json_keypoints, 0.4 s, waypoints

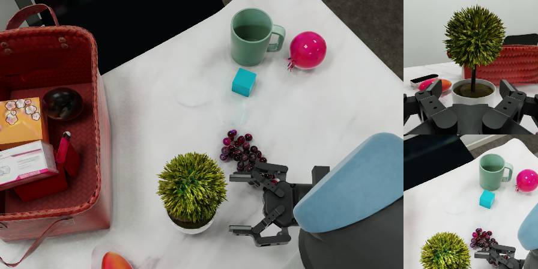R 338 -131 119, 63 78 0, 78 -63 -1, 85. Camera 174 64 1003, 31 -24 -92, -61 -79 0
{"arm": {"points": [261.9, -224.1, 118.1, 296.9, -97.9, 118.9, 378.2, -164.0, 118.1]}}

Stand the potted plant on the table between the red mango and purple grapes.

{"arm": {"points": [260.1, -226.6, 121.7, 295.1, -100.4, 121.8, 376.5, -166.6, 121.5]}}
